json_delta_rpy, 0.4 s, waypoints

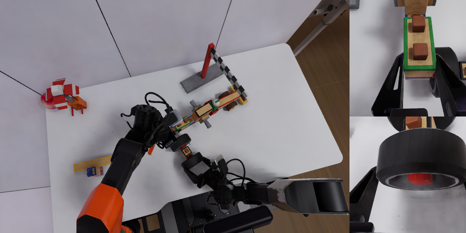R 190 11 63, 74 52 -43, 27 -81 -51, 88. L 327 42 149, 21 -66 -72, -95 -30 0, 31. Camera 177 86 823, 27 -7 -96, -26 -97 0

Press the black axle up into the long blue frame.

{"right": {"position": {"x": 38.8, "y": 13.8, "z": -5.6}, "rotation": {"roll": 0.2, "pitch": -1.1, "yaw": -0.3}, "grip": 0.76}, "left": {"position": {"x": -0.2, "y": 0.1, "z": -0.3}, "rotation": {"roll": 0.0, "pitch": 0.1, "yaw": -0.1}, "grip": 0.00}}
